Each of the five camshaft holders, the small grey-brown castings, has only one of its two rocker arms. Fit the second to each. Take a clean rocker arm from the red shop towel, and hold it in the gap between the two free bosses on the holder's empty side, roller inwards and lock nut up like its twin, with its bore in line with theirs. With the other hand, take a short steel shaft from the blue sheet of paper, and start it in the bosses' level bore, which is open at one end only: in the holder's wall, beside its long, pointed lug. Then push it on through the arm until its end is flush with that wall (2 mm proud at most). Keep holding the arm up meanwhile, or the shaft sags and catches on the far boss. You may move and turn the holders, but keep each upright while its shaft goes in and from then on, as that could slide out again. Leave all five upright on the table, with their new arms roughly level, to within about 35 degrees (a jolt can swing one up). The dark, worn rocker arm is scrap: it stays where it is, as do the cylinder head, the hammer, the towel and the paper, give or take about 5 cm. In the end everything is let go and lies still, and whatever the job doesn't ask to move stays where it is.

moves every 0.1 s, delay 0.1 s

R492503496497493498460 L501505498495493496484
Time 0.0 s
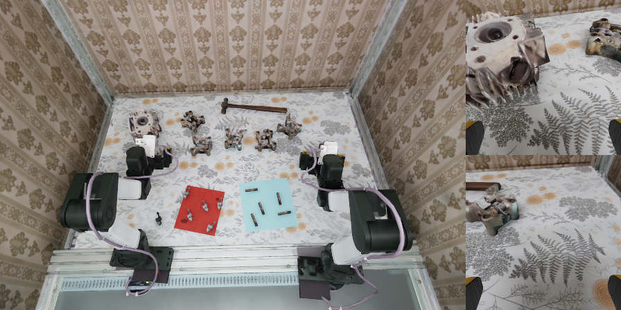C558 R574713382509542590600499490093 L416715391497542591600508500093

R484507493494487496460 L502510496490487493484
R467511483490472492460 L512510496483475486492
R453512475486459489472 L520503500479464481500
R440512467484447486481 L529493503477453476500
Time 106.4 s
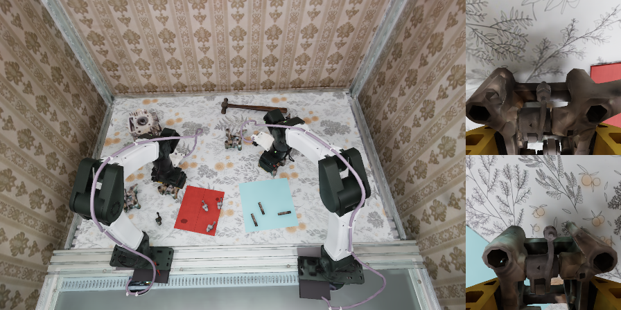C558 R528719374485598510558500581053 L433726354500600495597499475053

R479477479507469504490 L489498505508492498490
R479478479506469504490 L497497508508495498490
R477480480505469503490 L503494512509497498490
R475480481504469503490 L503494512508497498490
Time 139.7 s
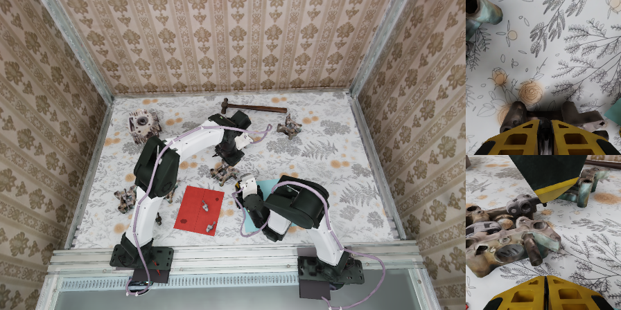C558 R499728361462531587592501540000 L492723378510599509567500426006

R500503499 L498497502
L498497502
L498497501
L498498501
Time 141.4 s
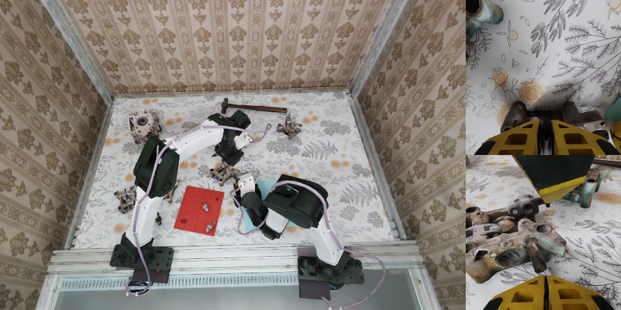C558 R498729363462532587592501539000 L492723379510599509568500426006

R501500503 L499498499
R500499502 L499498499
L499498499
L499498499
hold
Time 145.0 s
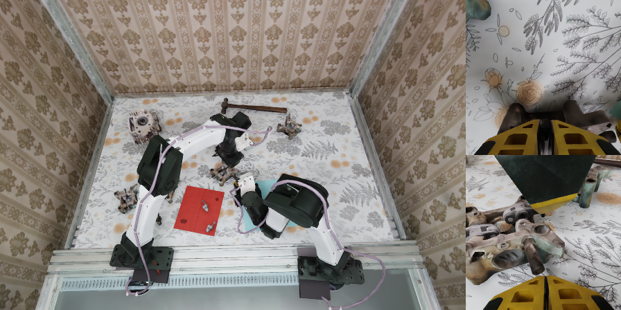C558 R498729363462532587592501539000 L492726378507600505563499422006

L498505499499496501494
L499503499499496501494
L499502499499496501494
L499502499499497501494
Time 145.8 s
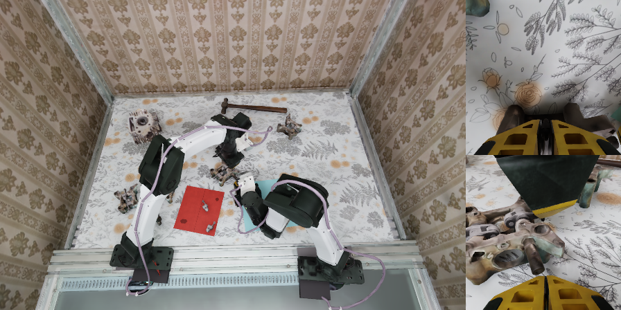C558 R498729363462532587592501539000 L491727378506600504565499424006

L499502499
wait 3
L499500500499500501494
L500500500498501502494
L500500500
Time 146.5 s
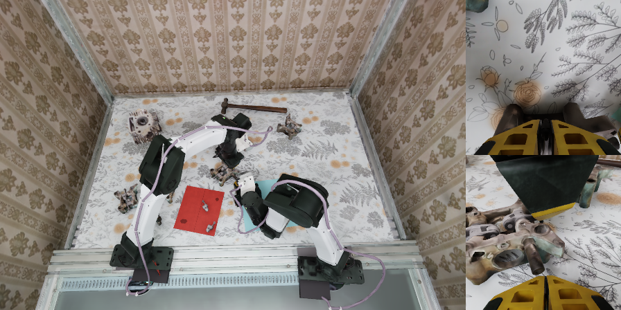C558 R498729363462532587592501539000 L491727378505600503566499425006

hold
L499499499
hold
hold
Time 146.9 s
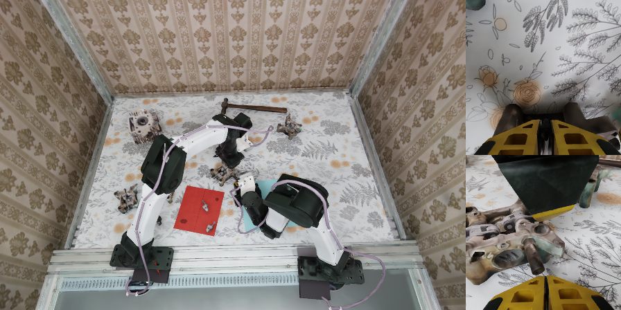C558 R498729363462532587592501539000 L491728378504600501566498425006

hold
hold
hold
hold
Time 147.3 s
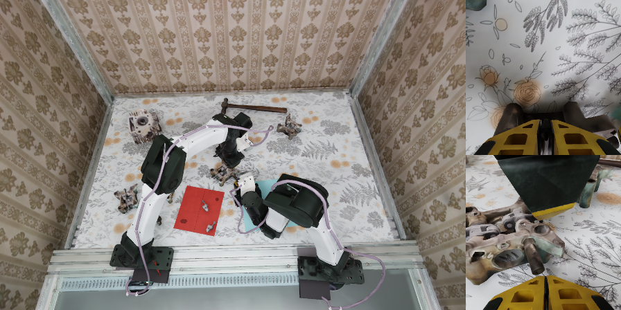C558 R498729363462532587592501539000 L491727378504600502566498425006

R498500502
R496499503
R495499505
R495500505
R495501505
R496501506
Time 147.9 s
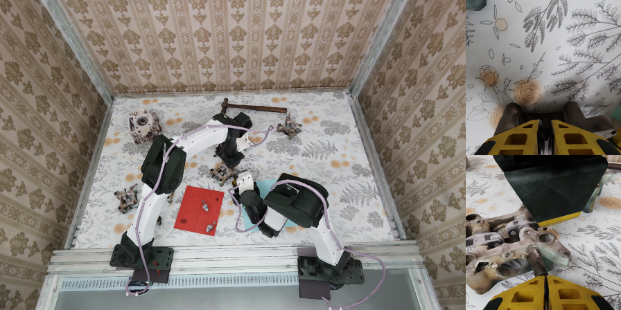C558 R496728365462531587592501539000 L491727378504600501566498425006

R496502506
R496502506
R498504505
R500505504
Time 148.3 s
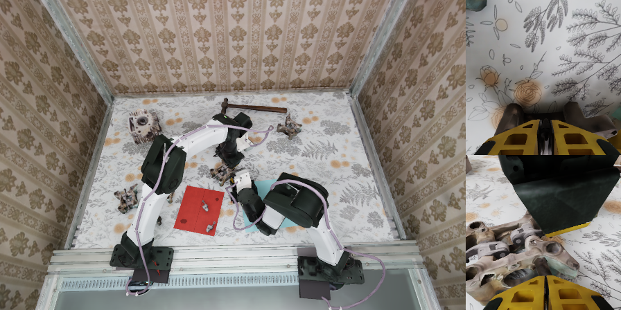C558 R494727366462530587592502540000 L491727378504600502566499424006

R502506502
R503506502
R503506502
R503506502
R503506501
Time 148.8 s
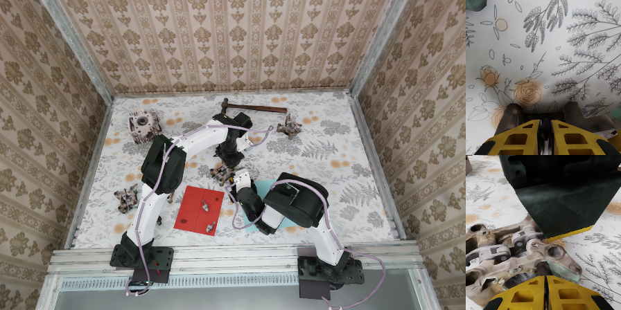C558 R494727366462530587592502540000 L491727378504600502565499424006

R502506501
R501505500
R501505500
R501504500
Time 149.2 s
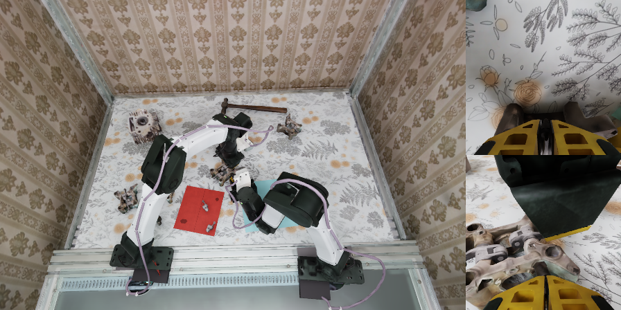C558 R494727367462531587592501540000 L491727378504600502565499424006

R501503500
hold
hold
hold
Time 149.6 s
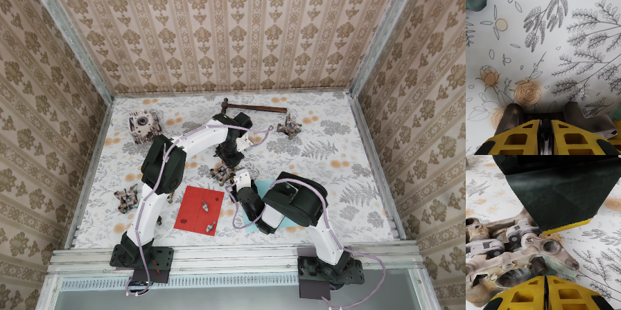C558 R494728367462532587592501539000 L491727378504600502565499424006

hold
R498499502
R496499504
R495499506
R495500506
R495501506
R495501505
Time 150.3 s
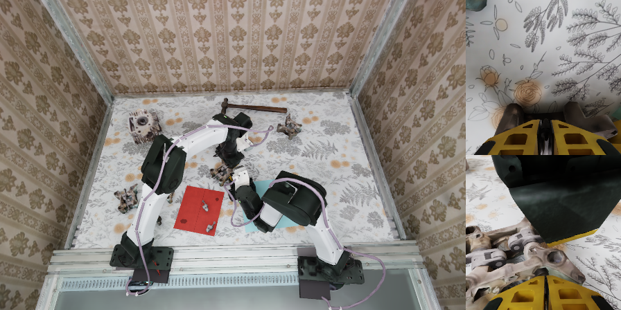C558 R493728369462531587592501539000 L491727378504600502565499424006

R496502503
R498502502
R498501501
hold
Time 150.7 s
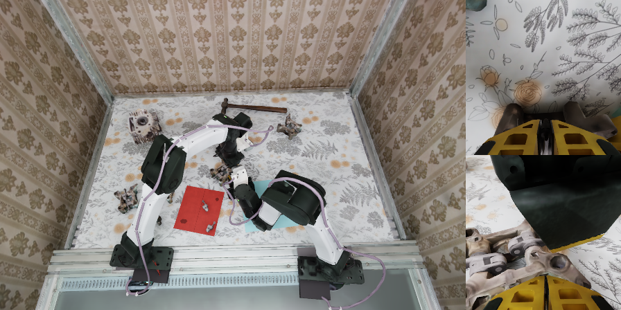C558 R492728369463531587592501539000 L491727378504600502565499424006

hold
hold
hold
hold
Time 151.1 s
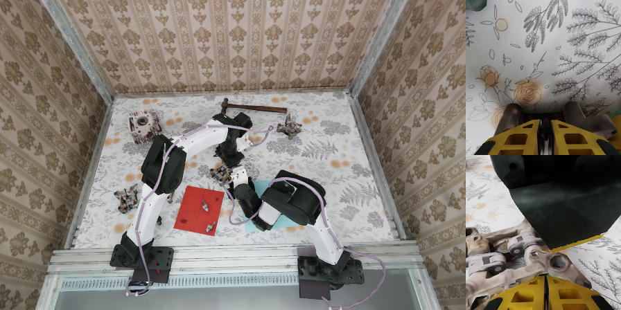C558 R492728369463532587592501539000 L491727378504600502565499424006

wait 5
R501497496 L500500500500500499514
R504495491 L500500500500500499506
R514488478 L500499500
R523481465498499500500 L500498499
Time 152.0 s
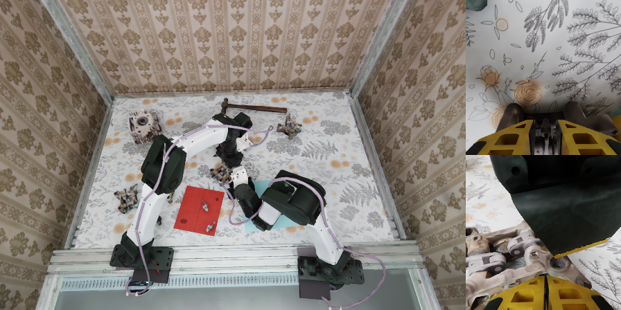C558 R493729369463533587592500539000 L491727378504600502566499424012

R533471462492500497500 L500495499
R534462466486501496500 L500492499
R533469475482502495500 L500486500
R536490477477502490500 L500481500
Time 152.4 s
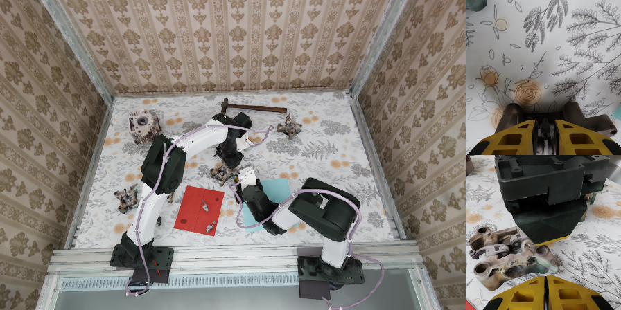C558 R500711360460537584591504541000 L491727378504600502565499424012

R534517480476501487500 L494478494500499501500
R528524483479502487500 L487478487499498502500
R519519486486502492500 L480483480497497504500
R512510489491502496500 L476485476498496504500
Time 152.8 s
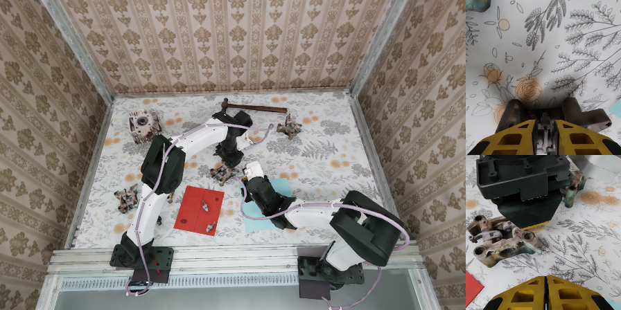C558 R506715357465555576591500542000 L490725376503600500566498424012

R509502494496502500500 L479486480499496503500
R507496497499503502500 L483487485500496503500
R506493499500503503500 L490487493501496501500
R505492499501504503500 L492488496502496501500
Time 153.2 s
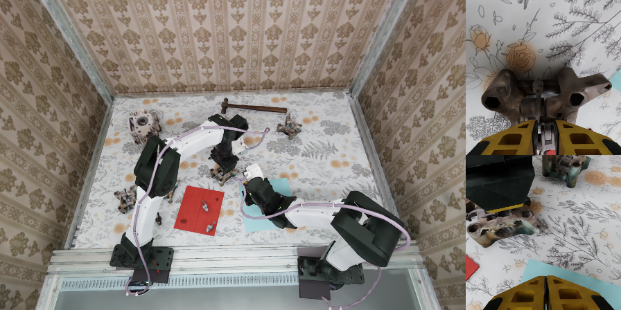C558 R507717356466559573590500543000 L486725371500600497567498426012

R505494499501503502500 L493488496502497501500
R505499499 L494487497502497501500
R505502499 L494486498502497501500
R505504499 L494486498502498500500
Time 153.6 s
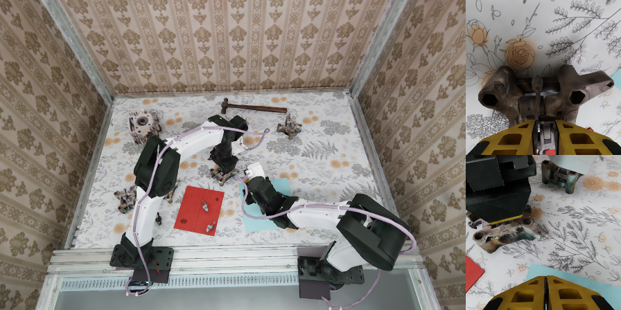C558 R507715356465557574591502542000 L486725371500600497567498426012

R505503499 L494488498
R504503499 L495493497
R503502499 L496499498
L496503499
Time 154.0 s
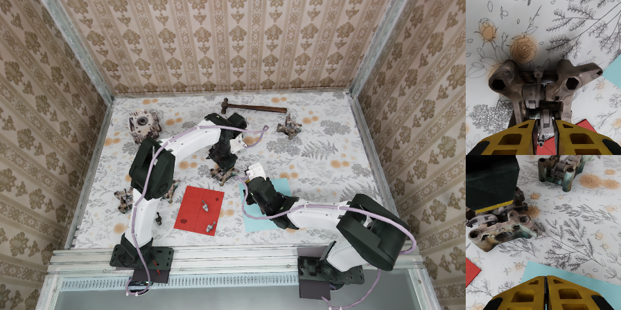C558 R508716356466558574592501540000 L485721371502600499568498427012

L497503500
L498503501
L499503501
L499503501
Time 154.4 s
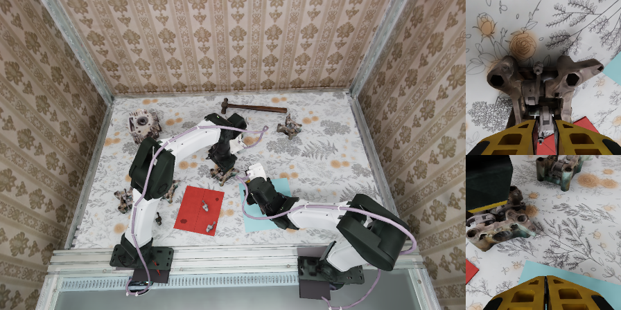C558 R508716356467558575592501540000 L484721370501600499568498427012

L499503501
L499503501
L500503501
L500502500
L501502500
L501502500
L501502500
L501502500
L501502500
L501502500
L501502500500500501540
L501501500500500500540
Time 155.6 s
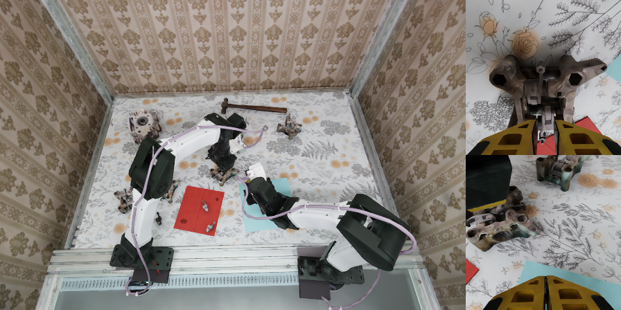C558 R508716356467558575592501540000 L484721371501600499569498427030

L501503500500500500540
L501504500500500500527
L501507500500500500517
L500510500
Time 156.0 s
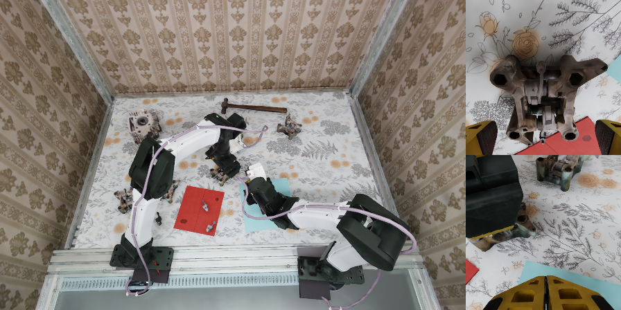C558 R508716356467558575592501540000 L484721370500600499569499427077

L501516501
L502521503
L503523505
L503522506
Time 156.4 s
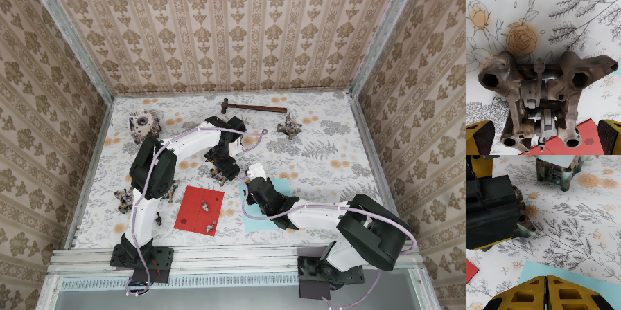C558 R508716356467558575592501540000 L483726369499600497569498427077

L504516507502499498500
L504511507503499498500
L504506507503499498500
L503504505
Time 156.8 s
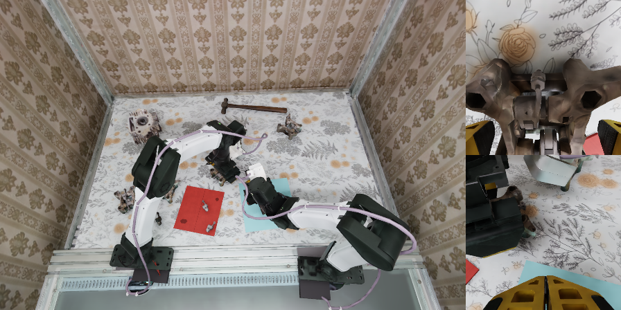C558 R508716356467558575592501540000 L483730369499600497569498427077

L503503505
L502503504
L502502504
L502502503
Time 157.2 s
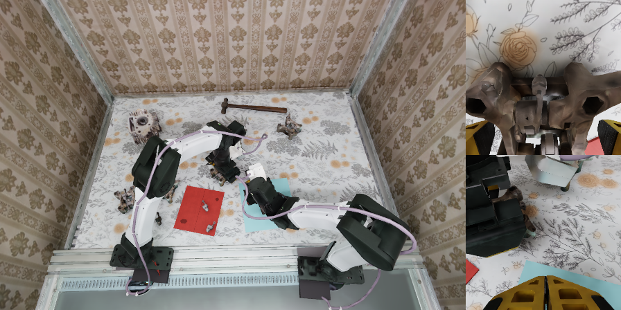C558 R508716356467558575592501540000 L484730370500600498569499427077

L501501503
L501501502
hold
hold
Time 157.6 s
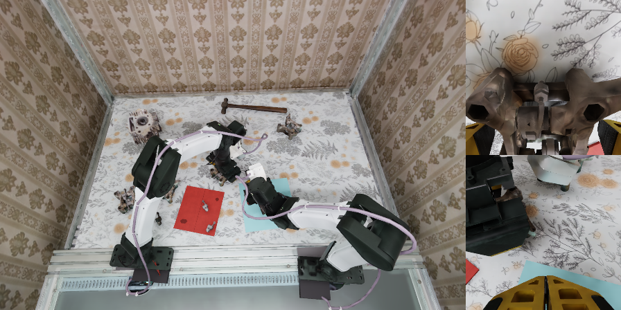C558 R508716356467558575592501540000 L484730371501600499569499428077

hold
R501501501 L499500500499500500460
R502501502499500500500 L499500500500500500460
R505501505498501500500 L499498499499500500460
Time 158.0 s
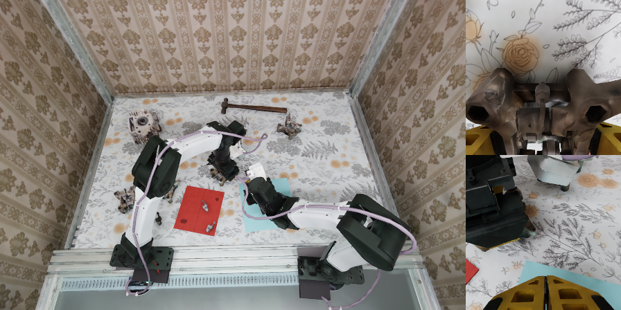C558 R508716356467558575592501540000 L484730371500600499569499428053

R508501508 L500497498499500500460
R512501513496501500500 L498492499499500500460
R514500516496501500500 L497488500499500500460
R520500523494502499500 L496481501499499500490
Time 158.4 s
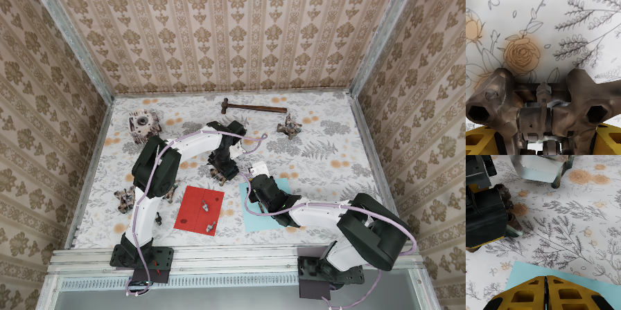C558 R514717359471561574593501536000 L484730371500600499569499428053

R522498528494502499500 L495474502
R520495531494502500500 L495468503500498500490
R518497533493503500500 L487467506501494499490
R516502534490504499500 L477468508502490498490
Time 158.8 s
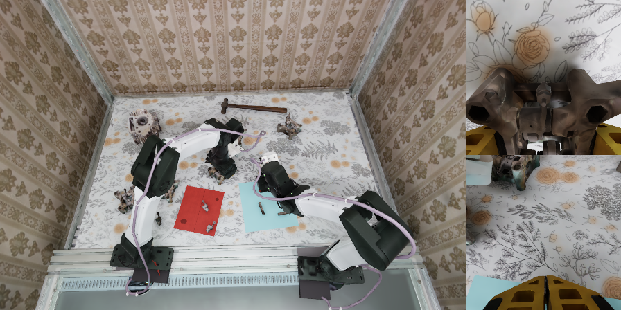C558 R523716368477564573596502528000 L482728372499600498571499430053

R517506536488506498500 L467468509503487498490
R511508525490503498500 L473468506503489498490
R505509523489504498500 L471467505504489497490
R499510524488506497500 L470468506505488496490
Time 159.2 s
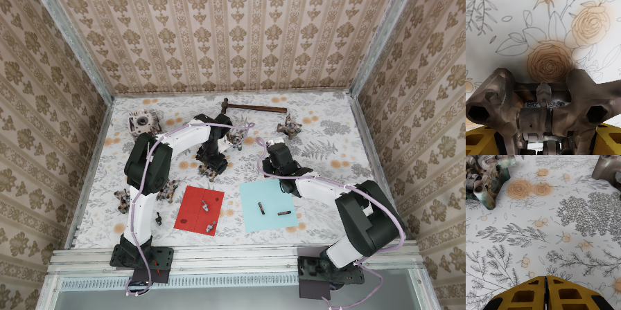C558 R529716378484570569598503520000 L471728375498600496580499440053

R497508533487509497500 L463471506505486496490
R500507525490509499500 L473473508506489496490
R497509522489511499500 L474474510507489496490
R492511521487513497500 L474475511507488496490
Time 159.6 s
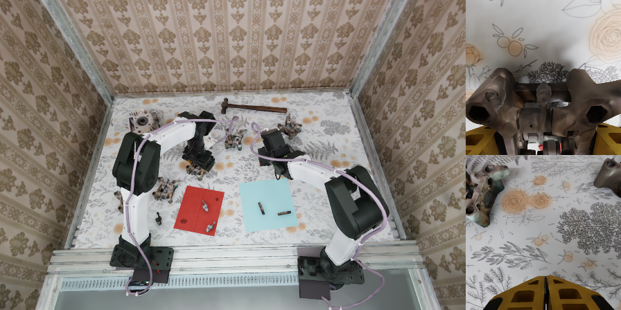C558 R526715386488576564599503515000 L458727376497600494588500452053

R487510528487514497500 L470475510507487496490
R479509524488514496500 L467474512507486496490
R472511514488513496500 L470474512508487496490
R465513509488512495500 L473475511508489497490
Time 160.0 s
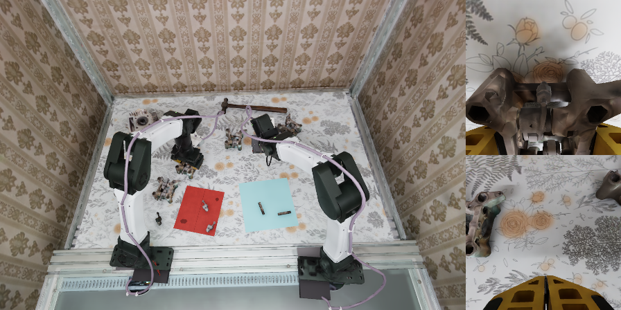C558 R519714398496581559600503503000 L447727378498600494594500466053

R476515503490510496500 L484475509508493497490
R478515501490510495500 L485476509508493497490
R477515501490510495500 L484476510508493497490
R467513505491509495500 L480477510508492497490
